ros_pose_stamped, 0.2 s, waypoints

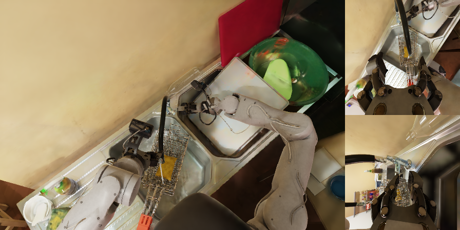R 545 -342 210, 67 62 -40, 2 -55 -83, 24. L 411 -78 472, 34 -54 -77, -85 -52 0, 86. Camera 169 12 1305, 31 -25 -91, -63 -78 0
right_pose: {position: {x: 0.5445, y: -0.3419, z: 0.2100}, orientation: {x: -0.821, y: 0.164, z: -0.320, w: 0.444}}
right_gripper: {position: 0.0241}
left_pose: {position: {x: 0.4110, y: -0.0781, z: 0.4718}, orientation: {x: 0.821, y: -0.459, z: 0.296, w: 0.164}}
left_gripper: {position: 0.0860}

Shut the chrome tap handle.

right_pose: {position: {x: 0.5432, y: -0.3430, z: 0.2004}, orientation: {x: -0.816, y: 0.172, z: -0.312, w: 0.454}}
right_gripper: {position: 0.0237}
left_pose: {position: {x: 0.4111, y: -0.0779, z: 0.4718}, orientation: {x: 0.821, y: -0.460, z: 0.296, w: 0.164}}
left_gripper: {position: 0.0872}
